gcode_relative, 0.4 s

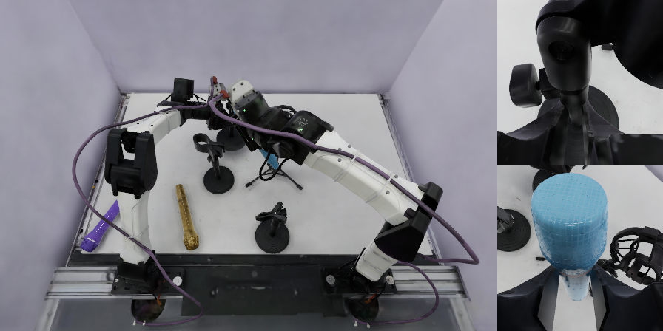R 326 -4 304, 76 27 -60, 51 -82 28, 33. L 504 75 136, 20 -92 -35, -96 -26 12, 16. Camera -112 11 858, 52 0 -86, 0 -100 0

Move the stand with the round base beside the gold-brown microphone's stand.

T1 G91 G1 X-31.2 Y-74.2 Z-59.8 A-21.2 B12.4 C8.0 S0.0
T2 G91 G1 X-42.7 Y4.9 Z114.1 A-5.0 B-10.9 C1.4 S0.0
